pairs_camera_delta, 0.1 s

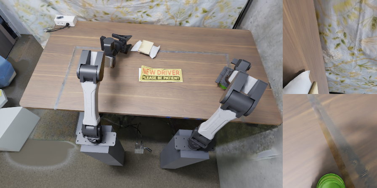R 497 -51 980, 33 -7 94, 83 50 -25, 67. L -69 -337 1030, 40 -72 57, 9 -59 -80, 63. Camera 850, 1 -47 -88

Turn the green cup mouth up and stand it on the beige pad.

R: position x=+5 y=-7 z=+2 rotation rx=+1.1 ry=+0.5 rz=-0.8 grip=+1 | L: position x=-10 y=-25 z=-52 rotation rx=+5.6 ry=+0.4 rz=-0.8 grip=-1
